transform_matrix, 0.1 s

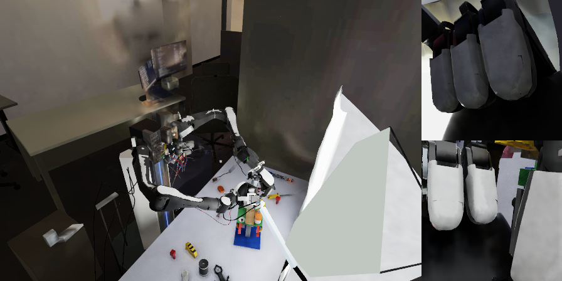R 530 73 180, 74 24 -63, 34 -94 3, 15, tips 34 94 73, 35 53 77, 22 77 10, 38 76 -3, 52 74 -17. L 489 145 139, 11 -78 -61, 90 34 -27, 14, tips 33 -88 72, 34 -47 74, 21 -71 12, 36 -70 -1, 51 -70 -13. Camera 782 -809 1092, -45 72 -53, 85 53 0
right matrix: 0.584 0.338 0.738 0.530 0.238 -0.941 0.242 0.073 0.776 0.034 -0.630 0.180; gripper: 0.015; thumb: 0.034 0.094 0.073; index: 0.035 0.053 0.077; middle: 0.022 0.077 0.010; ring: 0.038 0.076 -0.003; little: 0.052 0.074 -0.017
left matrix: -0.425 0.898 0.114 0.489 0.517 0.344 -0.784 0.145 -0.743 -0.274 -0.611 0.139; gripper: 0.014; thumb: 0.033 -0.088 0.072; index: 0.034 -0.047 0.074; middle: 0.021 -0.071 0.012; ring: 0.036 -0.070 -0.001; little: 0.051 -0.070 -0.013

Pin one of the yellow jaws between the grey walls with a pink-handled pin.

right matrix: 0.587 0.342 0.734 0.528 0.240 -0.939 0.246 0.071 0.773 0.032 -0.633 0.176; gripper: 0.000
left gripper: 0.000; thumb: 0.033 -0.089 0.072
